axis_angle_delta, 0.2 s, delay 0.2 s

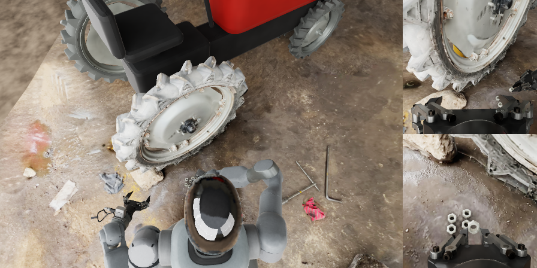R 475 59 96, 33 38 -86, 88 -45 14, 18. L 291 335 380, 77 -22 -60, -25 -97 3, 97. Camera -99 35 1645, 51 -2 -86, -2 -100 1

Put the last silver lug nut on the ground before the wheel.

right position: -0.6 -0.5 -4.0; rotation: 0.22 0.91 -0.35 7.9; gripper: 0.0
